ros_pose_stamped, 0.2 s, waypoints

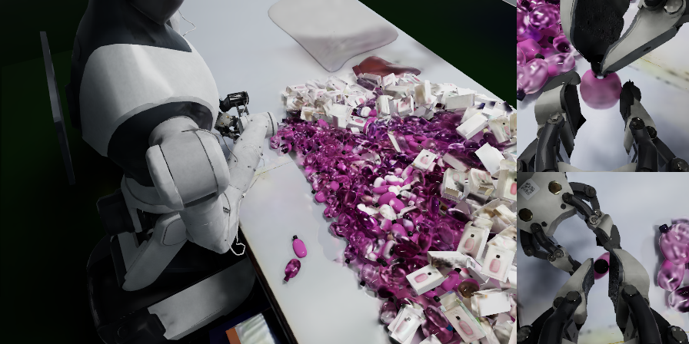R 266 135 119, 11 70 -70, 99 -15 0, 13. L 263 143 76, 55 -80 -24, -83 -56 0, 37. Camera -25 -573 919, 25 52 -82, 90 -45 0
right_pose: {position: {x: 0.2664, y: 0.1351, z: 0.1193}, orientation: {x: -0.701, y: -0.600, z: -0.293, w: 0.249}}
right_gripper: {position: 0.0134}
left_pose: {position: {x: 0.2633, y: 0.1426, z: 0.0760}, orientation: {x: 0.697, y: -0.367, z: 0.544, w: 0.289}}
left_gripper: {position: 0.0369}

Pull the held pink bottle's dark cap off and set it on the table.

right_pose: {position: {x: 0.2664, y: 0.1350, z: 0.1213}, orientation: {x: -0.702, y: -0.599, z: -0.292, w: 0.251}}
right_gripper: {position: 0.0000}
left_pose: {position: {x: 0.2634, y: 0.1427, z: 0.0762}, orientation: {x: 0.697, y: -0.367, z: 0.544, w: 0.289}}
left_gripper: {position: 0.0000}
